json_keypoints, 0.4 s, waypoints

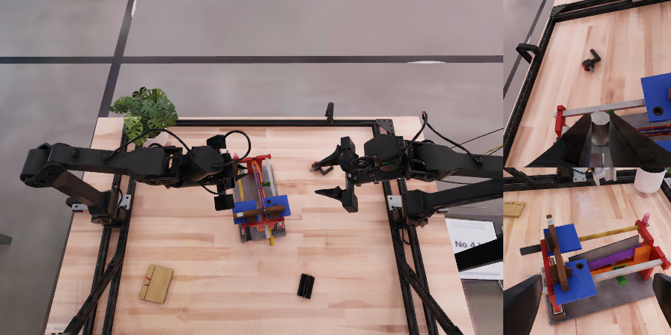R 27 -152 279, 7 85 -52, 100 -9 -1, 69. L 51 43 265, 32 -73 -60, -93 -15 -33, 10. Camera -303 8 1029, 43 1 -90, 1 -100 -1
{"right": {"points": [17.9, -253.9, 342.4, -17.3, -148.1, 279.7, 70.9, -156.3, 279.1]}, "left": {"points": [12.5, 131.0, 336.1, 37.3, 40.6, 259.6, 65.5, 45.1, 269.5]}}

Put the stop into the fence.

{"right": {"points": [17.8, -253.8, 342.5, -17.3, -148.1, 279.8, 70.4, -156.1, 279.1]}, "left": {"points": [-50.0, 173.7, 285.1, -39.8, 58.4, 252.1, -20.1, 61.8, 252.2]}}
